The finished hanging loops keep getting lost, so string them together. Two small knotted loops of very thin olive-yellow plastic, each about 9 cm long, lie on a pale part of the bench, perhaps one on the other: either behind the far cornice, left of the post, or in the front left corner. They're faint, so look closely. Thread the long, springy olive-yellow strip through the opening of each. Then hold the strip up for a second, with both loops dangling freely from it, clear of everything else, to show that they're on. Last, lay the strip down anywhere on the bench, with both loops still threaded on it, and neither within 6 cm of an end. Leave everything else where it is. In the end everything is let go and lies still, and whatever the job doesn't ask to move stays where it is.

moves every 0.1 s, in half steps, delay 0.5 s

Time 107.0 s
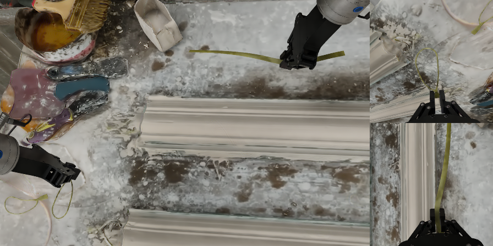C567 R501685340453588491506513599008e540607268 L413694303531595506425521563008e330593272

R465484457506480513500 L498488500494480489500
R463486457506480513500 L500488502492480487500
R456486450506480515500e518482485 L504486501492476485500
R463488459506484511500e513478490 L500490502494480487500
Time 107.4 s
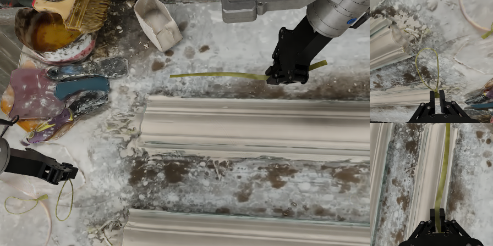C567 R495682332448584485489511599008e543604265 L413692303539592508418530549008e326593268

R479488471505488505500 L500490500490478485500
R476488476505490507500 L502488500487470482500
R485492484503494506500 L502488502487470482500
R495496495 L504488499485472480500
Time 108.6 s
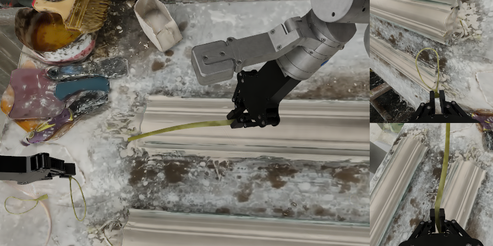C567 R481678315440577477465501594008e548599261 L416686301564576513425565489008e318597254

R503498504 L504498501476476479500e496516488
L504500501476478479500
L507498503476480477500
L508498501474480478500
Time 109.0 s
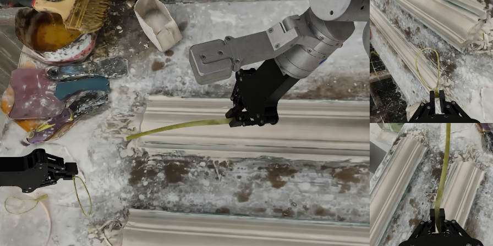C567 R481678315440576477465501594008e548598261 L418684301573567515441573465008e317598251

Re491478508 L510500500474482480500
Re491476509 L512500500474484480500
R503498504 L512500502474484478500
L514500502472484478500
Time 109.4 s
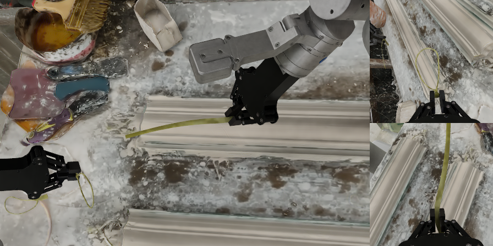C567 R481677315440577477464500593008e548595262 L420683301580557517460573444008e316601249

L514502502472486478500
L514502502472488478500
Re491480508 L515504504472488478500
Re491480508 L519502503472488478500
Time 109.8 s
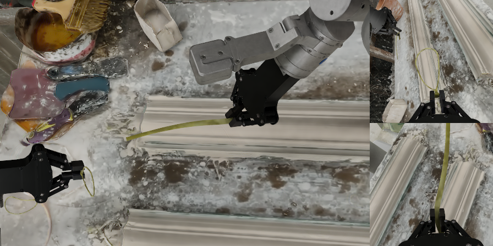C567 R481678315440577477464500593008e547593262 L422682301586547519481565426008e317603251

L521502503470490478500
L521502503470492476500
L521504503472494478500
L518504501475494482500
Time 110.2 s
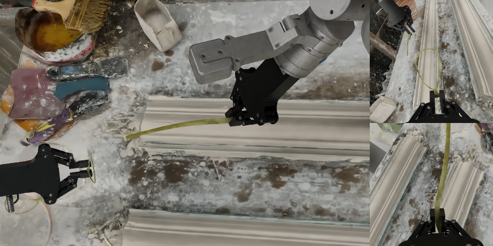C567 R481678315440577477465500593008e546593263 L426682302591535520500549413008e319606254

L512502502484496486500e509522505
Re493486505 L511502502488498488500e509520503
Re493486505 L511498506486498488500
L513498504486498488500
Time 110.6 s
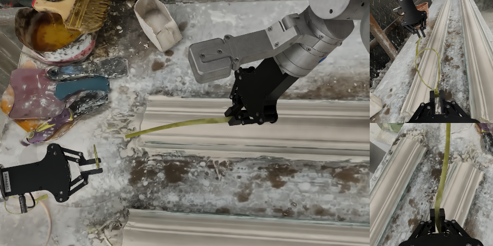C567 R481677315440577477464500593008e546591263 L430682302595524521514527405008e322610258

L511498504490498489500
L511500502491500491500
L509498505491498491500
L505498503495498495500
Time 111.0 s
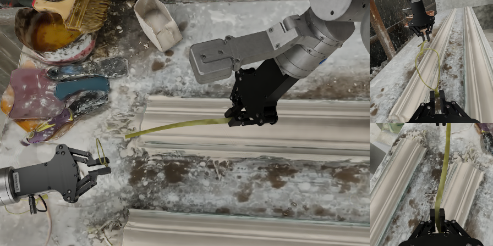C567 R481678315440577477464500593008e545590264 L433683303596517521519512403008e324615260

hold
L501496504
L501496504
L501496504
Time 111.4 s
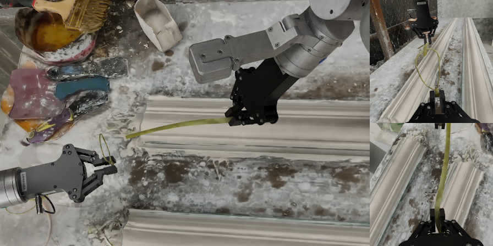C567 R481678315440577477464500593008e545589264 L435683303597512521521501402008e326617262

L501496504
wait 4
L506500501
L511502502
L521506507
L530508509
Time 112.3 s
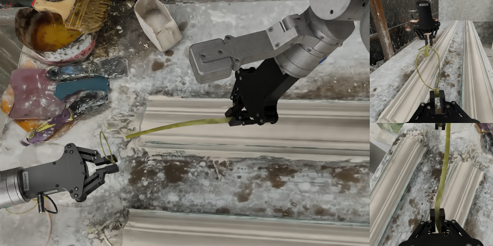C567 R481678315440577477464500593008e545589264 L435683303597511522522500402008e327618263

L535508506
L533508507
L535506506
L538506508
L544508511
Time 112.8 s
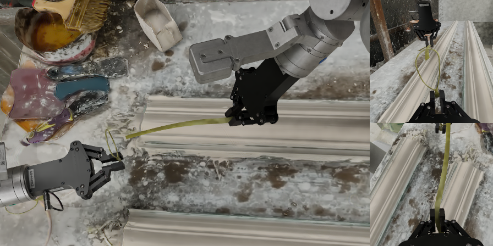C567 R481678315440577477464500593008e545589264 L438683304597510521522500402008e329619264

L551510512
L554510510
L554510510
L550514508e532530509
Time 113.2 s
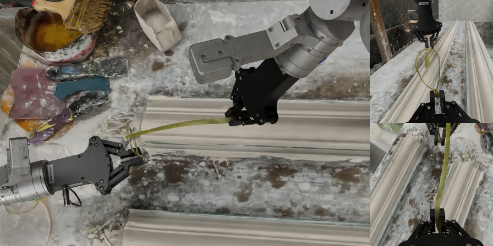C567 R481678315440577477464500593008e545589264 L446684306597510521522500402008e333622268

L544516507e529530503
L531516503
L525514502
L521514503
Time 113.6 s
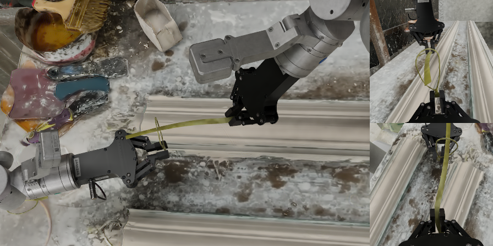C567 R481678315440577477464500593008e545589264 L456685309597510521522500402008e339626272

L520512501
L516510501
L512508500
L508506501
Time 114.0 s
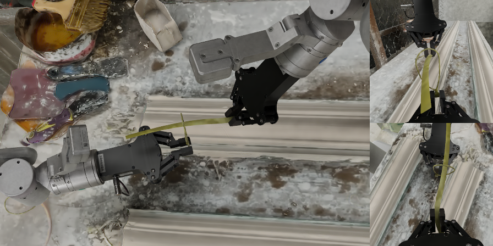C567 R481678315440577477464500593008e545589264 L464688310597510521521500402008e345630274

L508508501
L511510502
L511508502
L506506501
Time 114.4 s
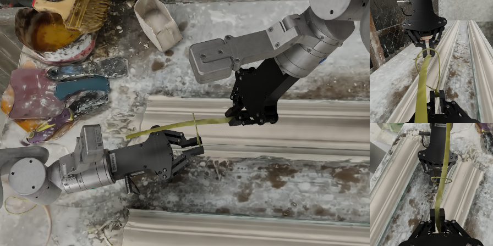C567 R481678315440577477464500593008e545589264 L468689311597510521521500402008e348632275

L502504500
hold
hold
hold
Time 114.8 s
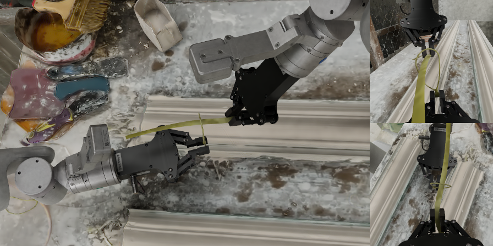C567 R481678315440577477464500593008e545589264 L470690311597510521521500402008e350633275

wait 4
L500502500500502500514
L500502500500502500505
L500502500500500500513
L500502500500500500509
L496502499500500500510
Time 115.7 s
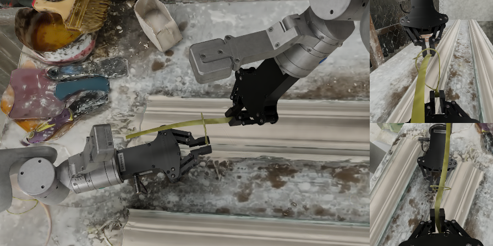C567 R481678315440577477464500593008e545589264 L471691311597510522522500402008e351634276

L491504497500500500505
L475508494
L460510490
L443510487
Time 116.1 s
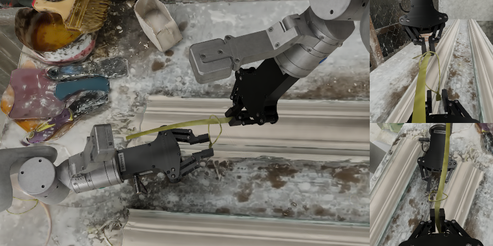C567 R481678315440577477464500593008e545589264 L471691311597511521521500402020e351634276

L433508484
L447506488
L447506486
L436502482502502502500
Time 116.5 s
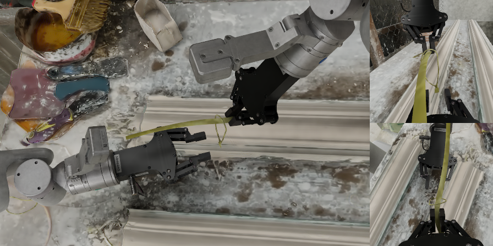C567 R481678315440577477464500593008e545589264 L468692311597510522522500402027e349633275

L439506487
L445504488507502507500e463488469
L445502486514504512500e458482468
L448504494521502519500
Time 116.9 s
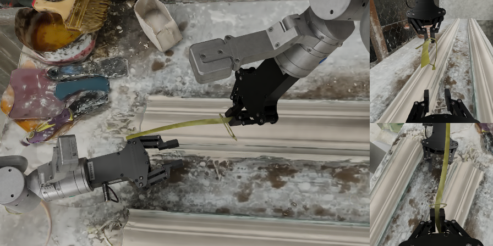C567 R481678315440577477464500593008e545589264 L456693308597510522522500402027e342631271

L459500496528504522500
L465496497530506524500
L463500498530508524500
L465498497530508524500
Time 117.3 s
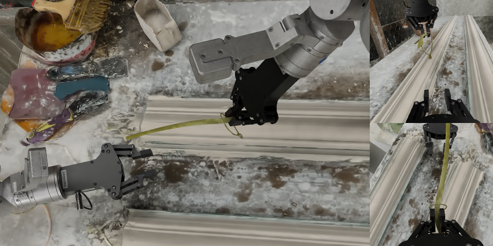C567 R481678315440577477464500593008e545589264 L445693305597513520520505402027e335627266

L465500499528508524500
L467498497528510522500
L465500499528512524500
L465500497528512524500
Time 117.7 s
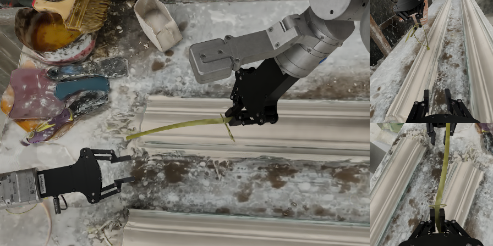C567 R481678315440577477464500593008e545589264 L437694304595525520513528405027e328621262

L465500497528514524500
L467502497526514522500
L467502499526516522500
L467502497526518524500
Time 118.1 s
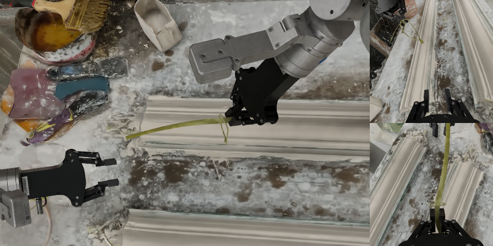C567 R481678315440577477464500593008e545589264 L430695303591537519499549413027e324616258

L467502497526518524500
L469502497526518522500
L467502497524518523500
L469504499524520523500
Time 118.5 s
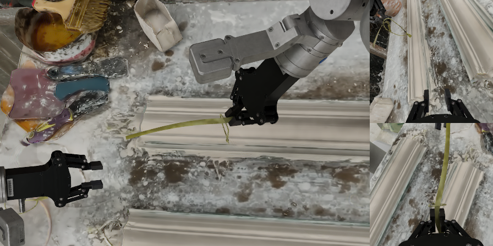C567 R481678315440577477464500593008e545589264 L423695302586548518480564425027e320611255

L469504499524520523500
L471504498522522523500
L471502498520522521500
L473502498520524521500
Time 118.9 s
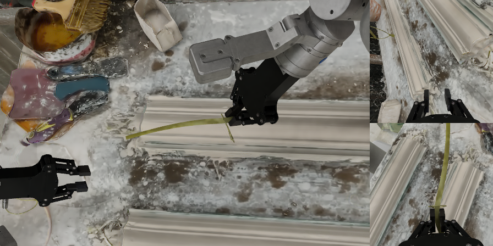C567 R481678315440577477464500593008e545589264 L417696301579559517459571443027e318607252

L471504498522524521500
L473504498520526521500e496500488
L473504496518526521500
L477504498518526521500
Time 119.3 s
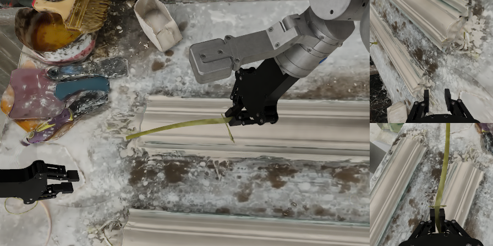C567 R481678315440577477464500593008e545589264 L411697300571569515439571463027e317604249

L477506496516528522500
L480504499515528520500
L480504499515528520500
L482504499515530520500
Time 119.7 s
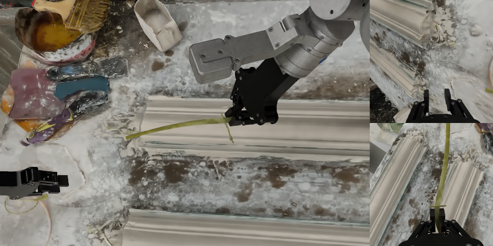C567 R481678315440577477464500593008e545589264 L405698299562577513424563487027e316603248

L484504499513532520500
L483506497511532520500
L484506499511532520500
L486506498511532518500
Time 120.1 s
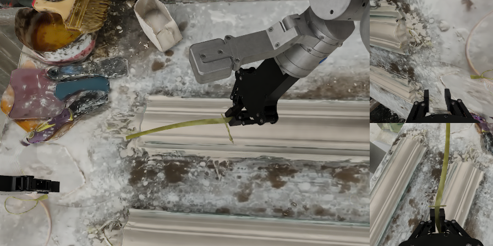C567 R481678315440577477464500593008e545589264 L400700298552585511414551510027e316603248

L488506498509532519500
L488508498507532519500
L490508500507534519500
L491506497507534517500
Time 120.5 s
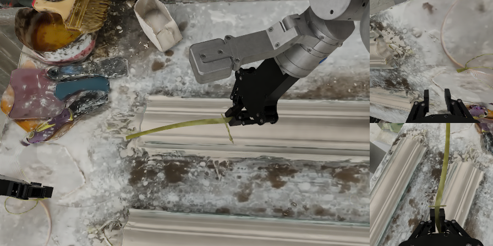C567 R481678315440577477464500593008e545589264 L396701298541591508413536535027e317602250

L492506499505534517500
L491508497503534518500
L492508501503534518500
L492508501503534518500
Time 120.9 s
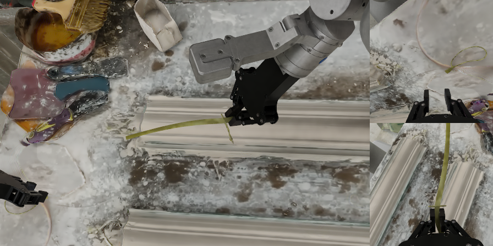C567 R481678315440577477464500593008e545589264 L393703297529596506420520557027e318602254

L494508503501534518500
L496508501499534516500
L496508503501532516500
L494506503500522512500e528474538
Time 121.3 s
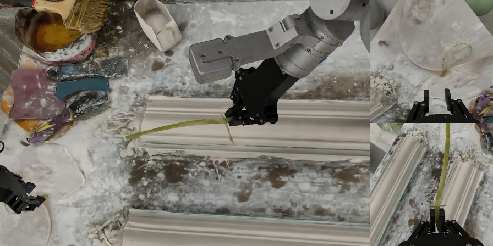C567 R481678315440577477464500593008e545589264 L391705296517598503436509576027e322602260

L496504503499514508500e528468534
L495500509501508504500
L499500506
L499500504
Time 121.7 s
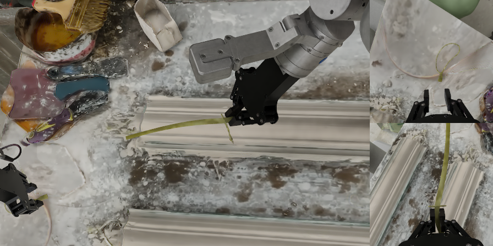C567 R481678315440577477464500593008e545589264 L390707296505600500456502590027e326601267

hold
hold
hold
L499508504
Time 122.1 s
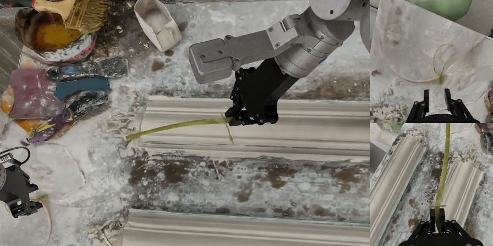C567 R481678315440577477464500593008e545589264 L389707296501600499465501594027e330597272

L499516506
L499528508500500502495
L499534506500500502495e522502521
L499526504500500500495e517498518
L497520505
L499518506
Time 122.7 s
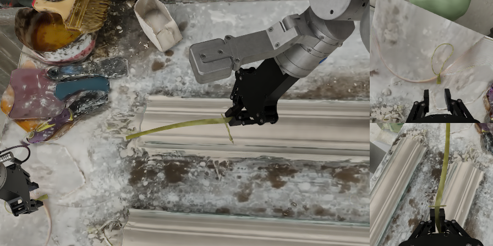C567 R481678315440577477464500593008e545589264 L389708297501600500465500594027e331597273

L498518502
L498510500
L500510498
L500512498
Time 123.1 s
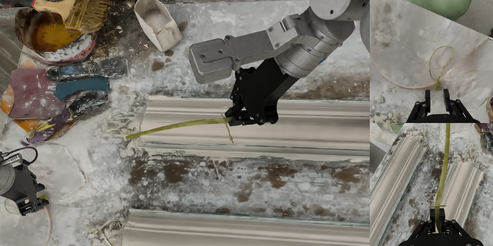C567 R481678315440577477464500593008e545589264 L389714298501600500465500594022e334598276

L498510498
L498508500
L498506500
L498506500
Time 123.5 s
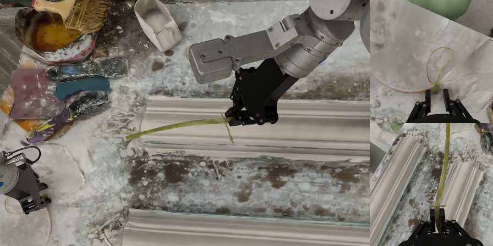C567 R481678315440577477464500593008e545589264 L389716299501600500465500594022e335599276

L498506500500500500495
L498506500500500500495
L500506498500500500494
L499506496500500500494
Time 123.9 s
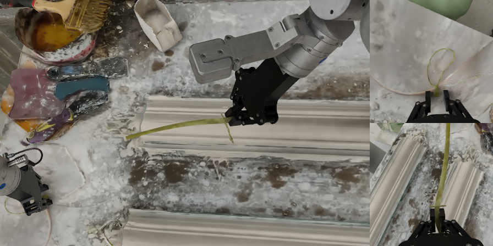C567 R481678315440577477464500593008e545589264 L389718299501600500465500594022e335600277

L501506496498500500494
L501506494498500500495
L503506491498500500495
L503504491498500500495
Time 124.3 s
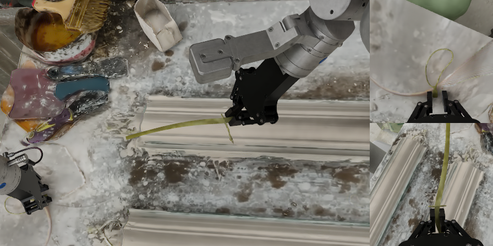C567 R481678315440577477464500593008e545589264 L389718299500600501465500594016e335600277

L503504491498500498495
L503504491498500498495
L503504491498500498507
L501504492
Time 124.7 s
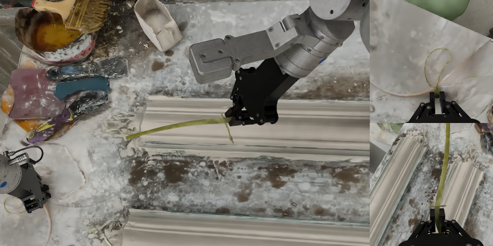C567 R481678315440577477464500593008e545589264 L389719300500600501465499594008e336601277

L501504492
L503504491
L503504491
L501504492
L501504492
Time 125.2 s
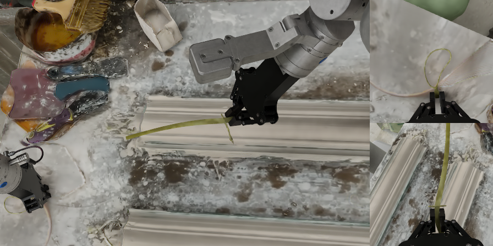C567 R481678315440577477464500593008e545589264 L389719300500600501465499594008e336601277

L503504491
L503504491
L501494492
L501484492
L499462496
L500444502
L503442504502492498500
L501446504503488495500
L501456506505478491500
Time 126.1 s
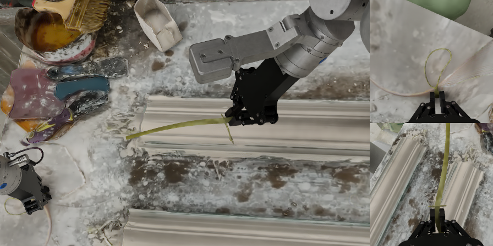C567 R481678315440577477464500593008e545589264 L389718299501600500465500594008e335600277

L503464506506470487500e470486464
L501472506506466485500e470486462
L501474506506466485500
L501476504504466485500
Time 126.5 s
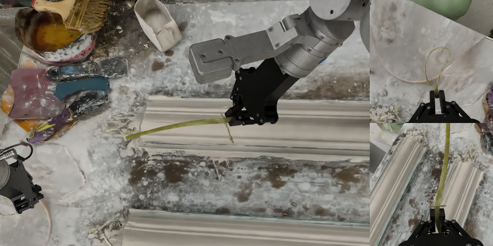C567 R481678315440577477464500593008e545589264 L389708298501600500462501592008e332596273

L505476503503464483500
L507478503503464483500
L506478501501466482500
L507480503499466482500
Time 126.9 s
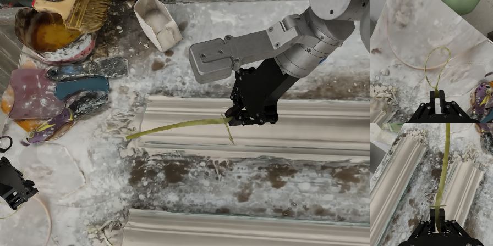C567 R481678315440577477464500593008e545589264 L390702298511599504443503582008e326594266

L507482503499466482500
L509482503499466482500
L509482503497466480500
L509484503495468481500
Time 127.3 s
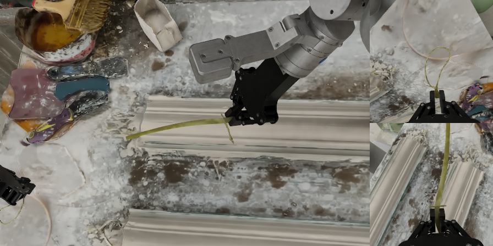C567 R481678315440577477464500593008e545589264 L392697299521597510424510565008e320595258

L509486503495468481500
L511486502495468481500
L511486502495468481500
L512488502493468479500
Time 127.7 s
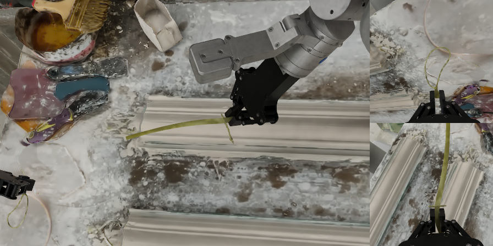C567 R481678315440577477464500593008e545589264 L394693299531594515413522543008e316595250

L512490500490470477500
L514490502490470477500
L514490502491470479500
L516490499490472477500
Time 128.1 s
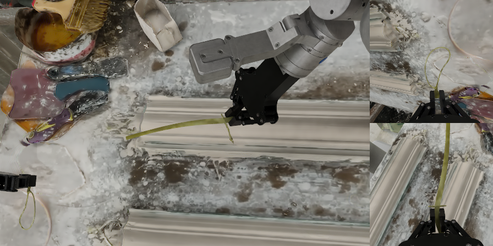C567 R481678315440577477464500593008e545589264 L397690300541589520409537521008e314596244

L516492499488472476500
L514494500486472476500
L514494502486472478500
L515496504486474478500
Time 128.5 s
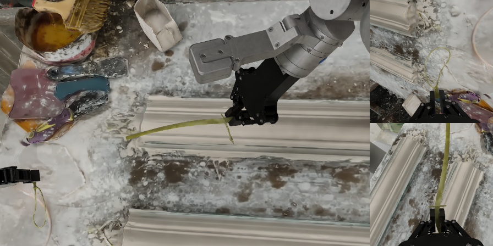C567 R481678315440577477464500593008e545589264 L400688301550583525415552497008e313597240

L517496503486476476500
L517498503484476474500
L517498503484476474500
L517500503484476476500
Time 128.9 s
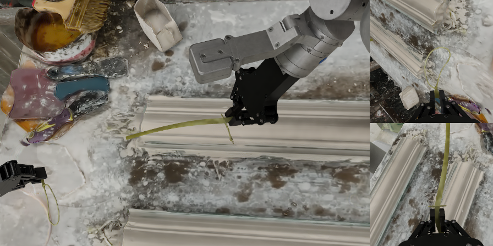C567 R481678315440577477464500593008e545589264 L404686301559575529428565475008e313597237

L519500503484478476500
L521500503482480475500
L519502503482480475500
L521502503482480475500
